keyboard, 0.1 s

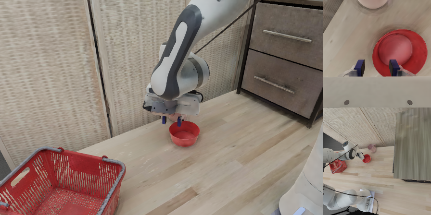R 31 486 675, 0 100 0, 96 0 -29, 47. Camera 566, -1 53 85, 100 2 0

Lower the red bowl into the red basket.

> f11 x1
